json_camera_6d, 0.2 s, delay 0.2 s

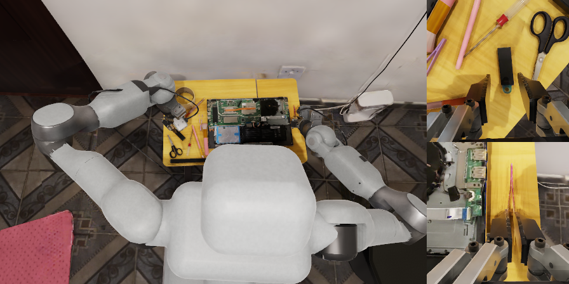R 355 -106 1370, -3 -30 95, 100 -4 2, 9. L -143 -53 1302, 8 40 91, -75 63 -20, 28. Camera 1285, 0 -30 -95
{"right": {"position": [0.355, -0.106, 1.370], "rotation": [-0.036, -0.954, -0.297, 0.999, -0.043, 0.018], "gripper": 0.009}, "left": {"position": [-0.143, -0.053, 1.302], "rotation": [0.655, 0.668, -0.353, -0.751, 0.628, -0.205], "gripper": 0.028}}

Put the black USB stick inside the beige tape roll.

{"right": {"position": [0.354, -0.107, 1.370], "rotation": [-0.038, -0.954, -0.299, 0.999, -0.045, 0.017], "gripper": 0.020}, "left": {"position": [-0.143, -0.053, 1.302], "rotation": [0.655, 0.668, -0.353, -0.751, 0.628, -0.205], "gripper": 0.029}}
